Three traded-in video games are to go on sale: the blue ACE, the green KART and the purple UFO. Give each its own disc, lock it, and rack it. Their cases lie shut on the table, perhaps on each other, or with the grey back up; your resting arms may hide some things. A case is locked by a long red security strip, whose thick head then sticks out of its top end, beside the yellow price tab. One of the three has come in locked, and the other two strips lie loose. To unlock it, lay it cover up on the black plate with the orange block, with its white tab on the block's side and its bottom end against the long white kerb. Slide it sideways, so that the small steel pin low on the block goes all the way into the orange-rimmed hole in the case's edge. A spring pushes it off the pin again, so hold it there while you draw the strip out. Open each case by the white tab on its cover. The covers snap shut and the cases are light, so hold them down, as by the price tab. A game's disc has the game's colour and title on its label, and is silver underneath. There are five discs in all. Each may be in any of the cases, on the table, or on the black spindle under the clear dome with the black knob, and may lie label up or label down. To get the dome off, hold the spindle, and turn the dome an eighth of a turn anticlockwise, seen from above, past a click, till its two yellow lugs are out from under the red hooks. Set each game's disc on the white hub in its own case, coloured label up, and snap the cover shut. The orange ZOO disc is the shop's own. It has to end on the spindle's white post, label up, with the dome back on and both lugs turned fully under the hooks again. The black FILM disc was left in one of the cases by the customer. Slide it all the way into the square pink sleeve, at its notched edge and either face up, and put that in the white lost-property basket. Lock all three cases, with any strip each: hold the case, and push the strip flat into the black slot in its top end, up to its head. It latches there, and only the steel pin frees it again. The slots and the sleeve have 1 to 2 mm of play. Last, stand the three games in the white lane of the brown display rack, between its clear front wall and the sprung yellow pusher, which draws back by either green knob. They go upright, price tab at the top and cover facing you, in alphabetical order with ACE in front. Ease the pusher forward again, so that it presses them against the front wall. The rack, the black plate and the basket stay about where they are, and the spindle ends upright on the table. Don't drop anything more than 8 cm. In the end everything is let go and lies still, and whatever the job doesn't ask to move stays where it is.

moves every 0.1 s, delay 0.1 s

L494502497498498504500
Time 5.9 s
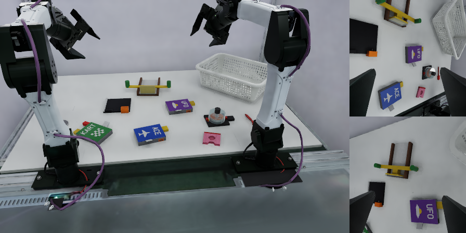C534 R529580512463552577586550508092 L425578481534551579567428518092

L489504494496495508500
L481506490495492514500
L475505488495491520500
L470503486496490524500
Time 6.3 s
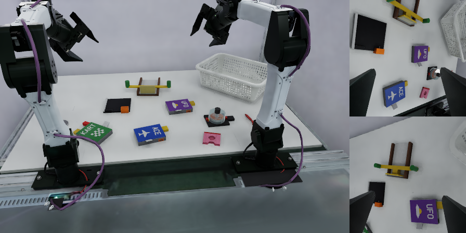C534 R529580512463552577586550508092 L422582480527558577570433526092

L469502483496490526500
L469502482496490527500
L469503482495491527500
L469506482494492527500
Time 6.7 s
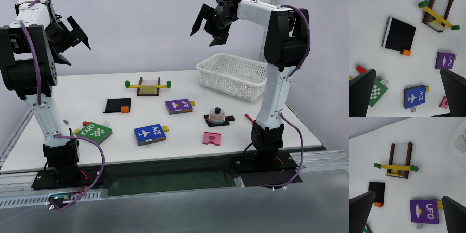C534 R529580512463552577586550508092 L413585476506566575579451537092

L468508482492491527500
L470511482491492526500
L474513483491493524500
L479512485492495519500
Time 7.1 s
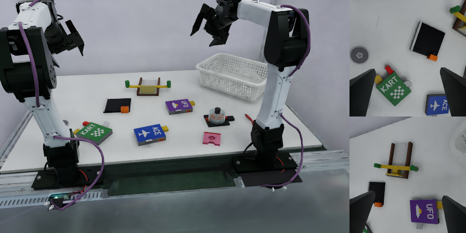C534 R529580512463552577586550508092 L405587472485570570585473545092

L482510487494495516500
L485507489495496514500
L488506491496497512500
L491503493498498511500
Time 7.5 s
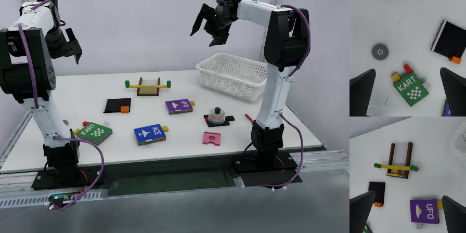C534 R529580512463552577586550508092 L400591468473572564586488550092

L492503495498499509500
L493503496499499508500
L493502498500499508500
L495502499501499507500
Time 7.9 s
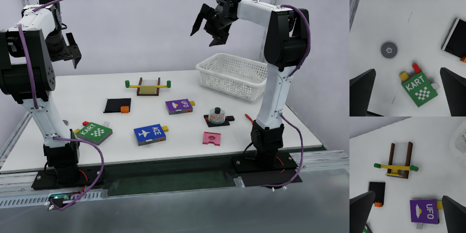C534 R529580512463552577586550508092 L398594466468573560586496551092

L497498500502500506500
L497494502503500505500
L497492503504500504500
L498492503504500503500
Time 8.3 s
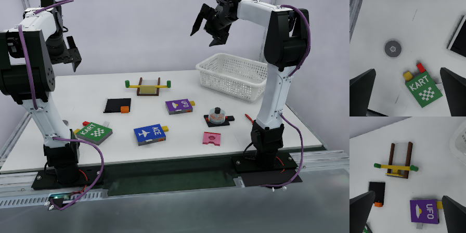C534 R529580512463552577586550508092 L398596465466574558585499552092

L498493503503500503500
L499494502503500503500
L499496502
hold
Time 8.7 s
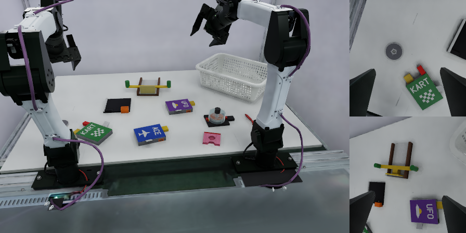C534 R529580512463552577586550508092 L397594466464571560586499552092

hold
hold
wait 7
L503507495497497496490
L505511491495495493490
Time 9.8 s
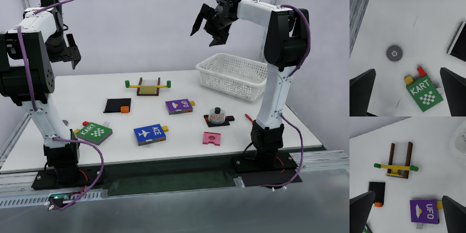C534 R529580512463552577586550508092 L397594466463570561586500552090

L508523486492490488484
L511534482490486484491
L512545480489484482485
L512551478488483482490
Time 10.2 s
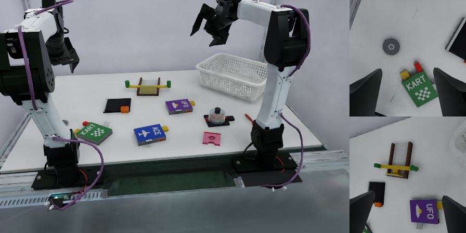C534 R529580512463552577586550508092 L398598464464575555581496558072

L511543482490485484493
L510541483491485485490
L510542484491484486491
L509542484491484487493
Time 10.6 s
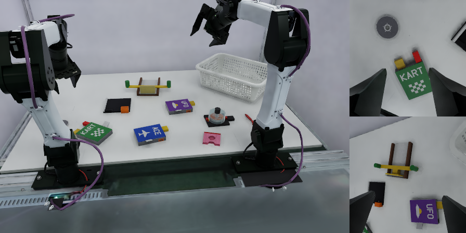C534 R529580512463552577586550508092 L401611458467584543572493569059

L509544485491484488490
L508543486492484489490
L509545486492484489493
L507531492495488492500
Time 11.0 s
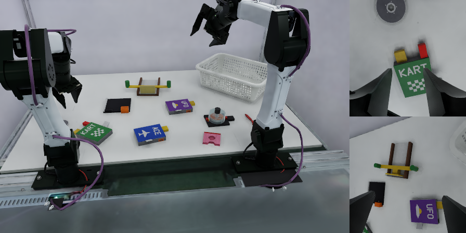C534 R529580512463552577586550508092 L403625452470591529561495579046

L506528493496489493500
L505525494496490494500
L505527492495491494500
L505526491494492494500
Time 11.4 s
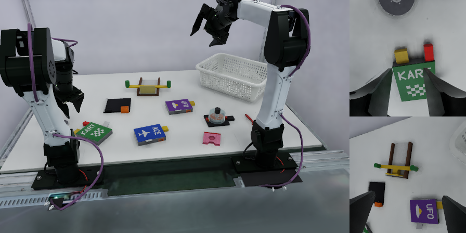C534 R529580512463552577586550508092 L404634450472594522554496584046

L504521492496493495500
L504516494497494495500
L504514494497495496500
L504513495497495496500
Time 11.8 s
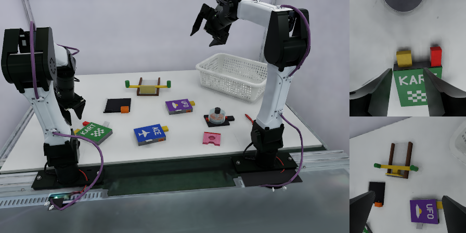C534 R529580512463552577586550508092 L405640448473595517550498587046

L503513494497496496500
L503513493496496496500
L503513493496496496500
L504511494496496496500
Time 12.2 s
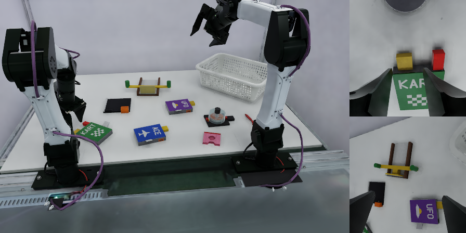C534 R529580512463552577586550508092 L406643447474595516549499587046

L503508494497497497500
L503505495498497497500
L503504494498497497500
L502503494498497497500
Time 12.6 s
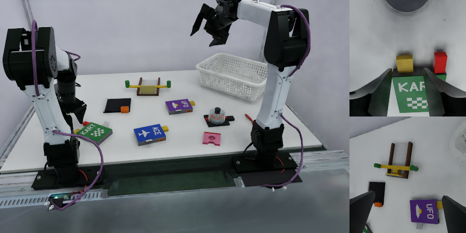C534 R529580512463552577586550508092 L406644447474595515548499588046

L502503494497498497500
L503502495497498497500
L502502495497499498500
L502501495498499499500
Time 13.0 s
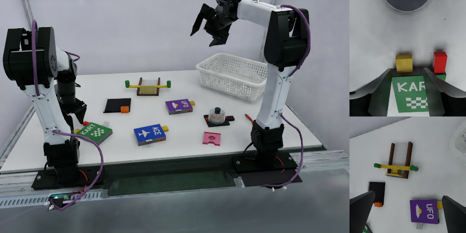C534 R529580512463552577586550508092 L406645447475596514547499588046

L500500496
L500500497
L500500498
hold
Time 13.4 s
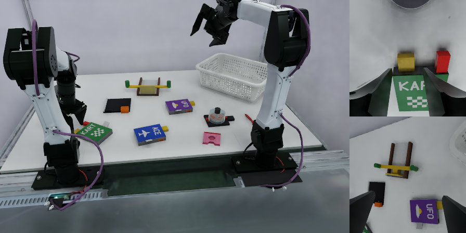C534 R529580512463552577586550508092 L407645446476596512546500589046

hold
hold
L499504501
L498507501
L498510503
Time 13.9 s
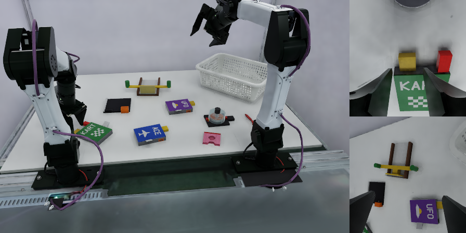C534 R529580512463552577586550508092 L407646445476596512546501589046

L497509505
L497509507
L497509506
L498510505
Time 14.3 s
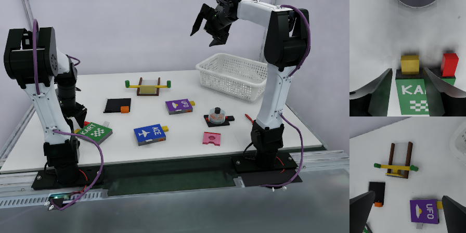C534 R529580512463552577586550508092 L407648444476597511546501589046

L498510505
L498507506
L497504507
L497502507
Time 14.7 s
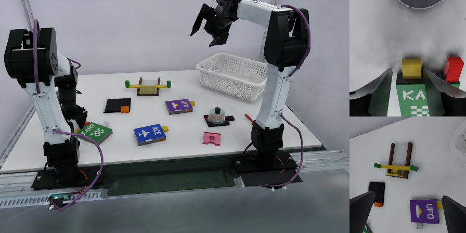C534 R529580512463552577586550508092 L407650444477597510546501589046

L498502506
L498502505
L498502505
L498501505
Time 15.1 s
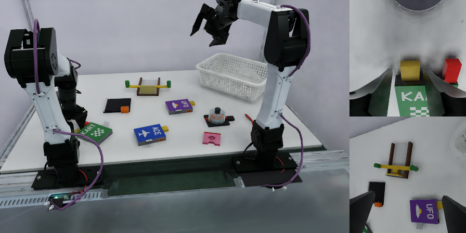C534 R529580512463552577586550508092 L407650445476596511545501589046

L499501503
L499501503
L499501503
L499501503
L499501503
L499501503
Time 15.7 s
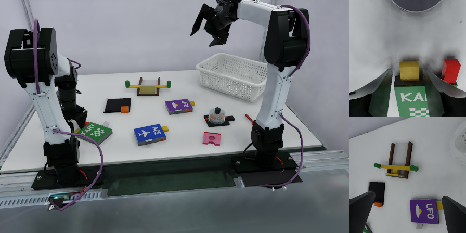C534 R529580512463552577586550508092 L407650445476596512546500589045

L499501503
L499501503
L499501503
L499501503
L499501503500499501460
L499501503500499501460
L499498501500499501468
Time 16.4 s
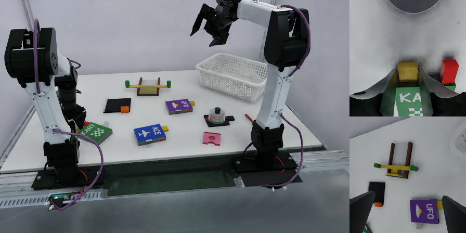C534 R529580512463552577586550508092 L407650445477596513546500589028

L499498500499498501477
L498498499499499501477
L499498499499499501477
L499491496498499501490
L500485493496499500490
L504475495496503500490
L507466499495508500490
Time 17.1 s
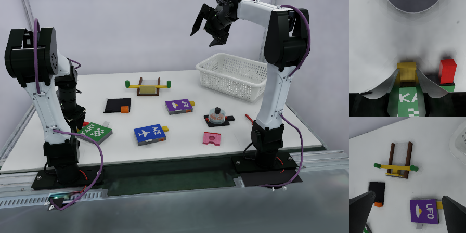C534 R529580512463552577586550508092 L407650445477597512546500589024

L511462507496515499490
L516462510496522499490
L521467511495527498490
L524473511493529497490
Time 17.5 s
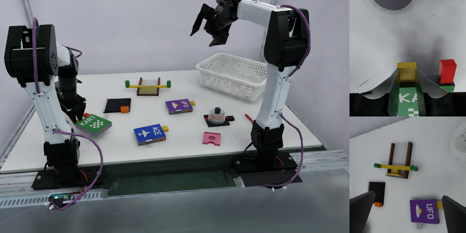C534 R529580512463552577586550508092 L408641450478596514556501583024

L525479510492530497490
L525480511492530497490
L525480510493530497490
L525480511493531497490
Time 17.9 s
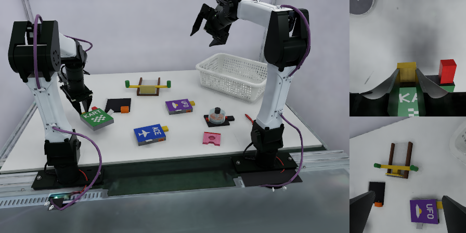C534 R529580512463552577586550508092 L413636457483597515576504564024

L525481511494531497490
L525482511494531497490
L525483510494531497490
L525483510495531497490
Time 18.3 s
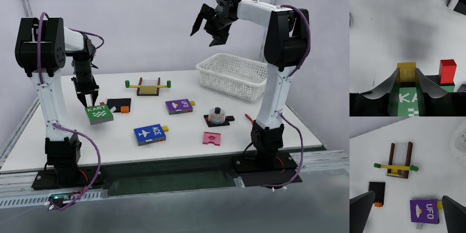C534 R529580512463552577586550508092 L419633463488598516591505541024

L525483510495531497490
L525483510495531497490
L525483511495531497490
L525484510496532497490
